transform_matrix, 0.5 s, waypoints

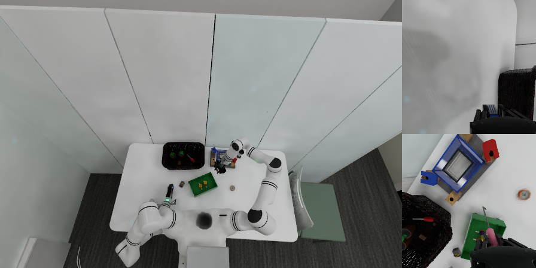R 344 -84 172, -10 28 -95, -75 -65 -11, 14. L 258 214 50, 77 -4 -63, 64 4 77, 19. Camera -141 22 1462, 50 1 -86, 3 -100 1
right matrix: 0.652 -0.752 -0.097 0.344 -0.707 -0.649 0.281 -0.084 -0.274 -0.115 -0.955 0.172; gripper: 0.014
left matrix: 0.008 0.636 0.772 0.258 0.998 0.039 -0.042 0.214 -0.057 0.771 -0.634 0.050; gripper: 0.019

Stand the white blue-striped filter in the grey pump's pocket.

right matrix: 0.652 -0.752 -0.096 0.344 -0.707 -0.649 0.281 -0.084 -0.273 -0.115 -0.955 0.172; gripper: 0.000
left matrix: -0.203 0.664 0.720 0.254 0.920 0.381 -0.092 0.199 -0.336 0.643 -0.688 0.052; gripper: 0.000
